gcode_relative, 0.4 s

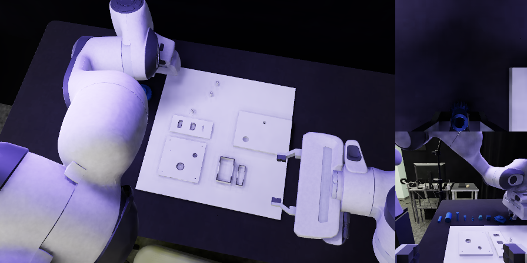R 449 -185 210, -1 95 -31, 100 2 0, 77. L 723 198 28, 1 1 -100, 2 -100 -1, 14. Camera 305 -50 807, 33 7 -94, 22 -98 0

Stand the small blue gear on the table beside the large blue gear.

T1 G91 G1 X0.0 Y0.0 Z0.0 A0.0 B0.0 C0.0 S77.9
T2 G91 G1 X0.1 Y0.5 Z-1.3 A0.0 B0.0 C0.0 S0.0
